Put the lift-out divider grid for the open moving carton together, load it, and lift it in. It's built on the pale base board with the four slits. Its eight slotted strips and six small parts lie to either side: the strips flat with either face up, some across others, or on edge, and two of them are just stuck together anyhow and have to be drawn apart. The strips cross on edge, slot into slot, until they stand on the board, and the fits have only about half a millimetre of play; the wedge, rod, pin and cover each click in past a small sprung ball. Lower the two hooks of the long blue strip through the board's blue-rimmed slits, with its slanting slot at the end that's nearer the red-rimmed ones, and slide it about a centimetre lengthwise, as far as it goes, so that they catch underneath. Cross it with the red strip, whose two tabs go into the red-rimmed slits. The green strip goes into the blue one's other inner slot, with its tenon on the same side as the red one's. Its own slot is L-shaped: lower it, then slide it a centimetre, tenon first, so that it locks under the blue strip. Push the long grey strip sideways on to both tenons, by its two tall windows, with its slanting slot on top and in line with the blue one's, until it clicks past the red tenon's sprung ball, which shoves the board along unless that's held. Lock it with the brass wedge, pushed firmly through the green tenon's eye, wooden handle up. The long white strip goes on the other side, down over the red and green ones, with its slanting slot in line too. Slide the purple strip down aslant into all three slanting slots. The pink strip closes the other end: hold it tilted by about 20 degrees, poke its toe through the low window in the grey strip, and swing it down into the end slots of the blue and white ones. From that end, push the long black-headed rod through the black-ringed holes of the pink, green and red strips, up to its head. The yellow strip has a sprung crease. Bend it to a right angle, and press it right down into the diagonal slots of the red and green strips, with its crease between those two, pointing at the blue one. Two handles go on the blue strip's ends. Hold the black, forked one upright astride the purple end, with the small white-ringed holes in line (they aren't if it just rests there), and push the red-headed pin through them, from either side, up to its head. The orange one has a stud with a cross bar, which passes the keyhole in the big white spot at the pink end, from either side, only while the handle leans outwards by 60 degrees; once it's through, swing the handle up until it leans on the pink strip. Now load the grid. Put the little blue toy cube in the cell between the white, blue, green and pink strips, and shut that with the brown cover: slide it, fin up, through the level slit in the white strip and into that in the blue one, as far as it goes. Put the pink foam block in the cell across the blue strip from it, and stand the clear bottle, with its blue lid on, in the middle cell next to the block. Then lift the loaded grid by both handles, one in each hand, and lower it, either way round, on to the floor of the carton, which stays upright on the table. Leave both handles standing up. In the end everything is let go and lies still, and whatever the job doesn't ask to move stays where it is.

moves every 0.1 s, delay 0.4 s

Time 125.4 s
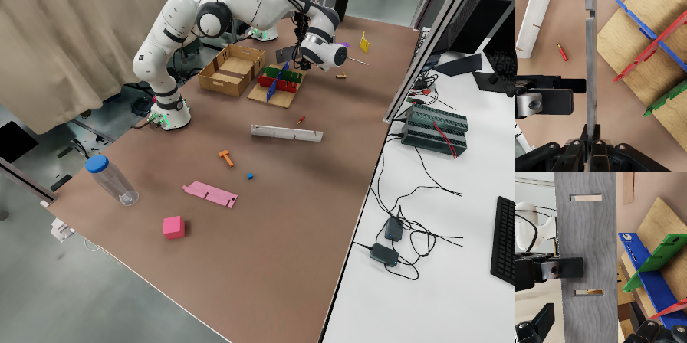C554 R545651546466539585517592464082e458585486 L554652555516592464464539585007e526550689

R505512508499475470472 L441486579509478509493
R504516514499474470481 L431487577510476508493
R505518516499473470490 L425490572510475507493
R506521519500473470500 L420500559511474507493
R507523521500472470500 L418509548511473507493
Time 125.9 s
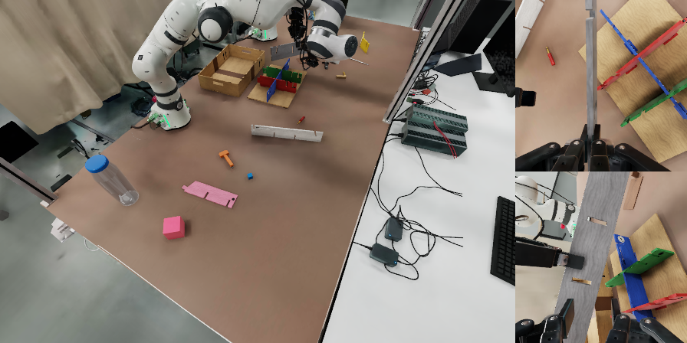C554 R548650539464549579546583470041e459587485 L544653564510595469452532582007e521548694

R506525523500471472500 L420525529512472507493
R506527524500470472500 L423538513512472507493
R505528526501470474500 L437551492512474507493
R505529527501469475500 L450560475512476506493
R504530528501468476500 L468559463509482505493
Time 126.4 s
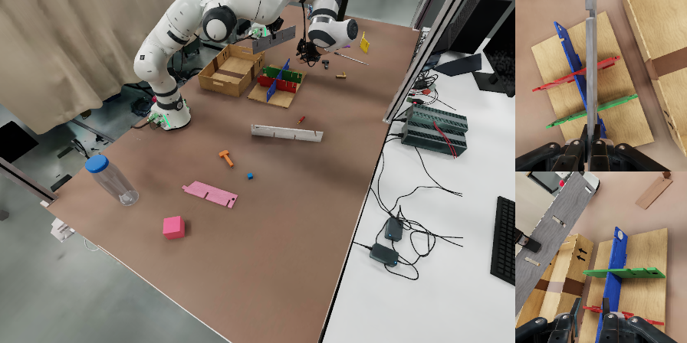C554 R547656546459563566580559492026e460589491 L512653586506599484426515566007e507544706

R504530528501467477500 L480558457507488505493
R504531529501466478500 L490549462505493503493
R504531528501466479500 L496540468503495502493
R504530527502465480500 L499531476501497500493
R503530526502465481500 L501525482
